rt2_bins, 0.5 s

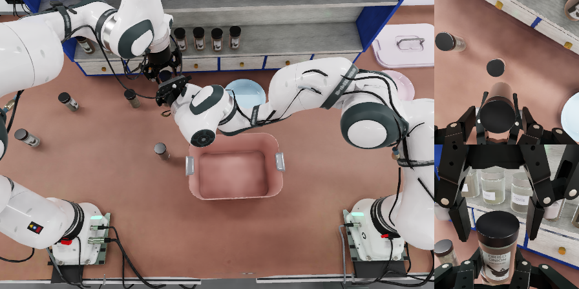R 471 205 183, 80 41 -45, 46 -89 1, 43. L 470 203 234, 0 0 -100, 50 -87 0, 63. Camera -88 27 1045, 35 0 -94, -1 -100 -1

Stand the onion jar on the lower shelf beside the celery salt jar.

0 141 96 128 128 130 121 245 129 160 138 128 127 147 48
